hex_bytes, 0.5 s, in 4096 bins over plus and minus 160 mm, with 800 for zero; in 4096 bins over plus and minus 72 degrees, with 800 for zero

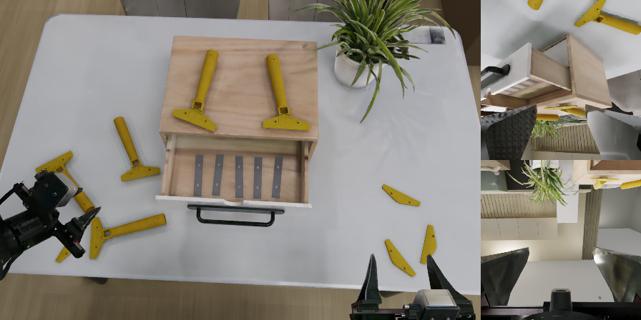R 246 623 92, 0 6 100, -100 -1 0, 85. L -288 695 212, 50 63 60, -73 -7 68, 50. Camera 969, 0 92 39, 100 1 0

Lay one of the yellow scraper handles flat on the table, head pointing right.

800800800800800800000881AB2B68A27A55ACC690
